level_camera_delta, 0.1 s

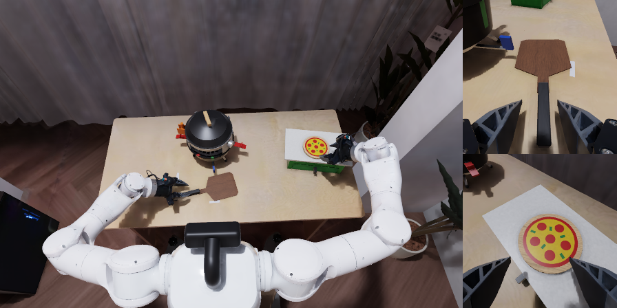R 406 1061 619, -45 76 47, 72 0 69, 73. L -213 1176 489, 74 64 20, 27 -1 -96, 42. Camera 1224, -1 87 50, 100 1 0

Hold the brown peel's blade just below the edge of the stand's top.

R520503509499500499501 L500502498500501501501
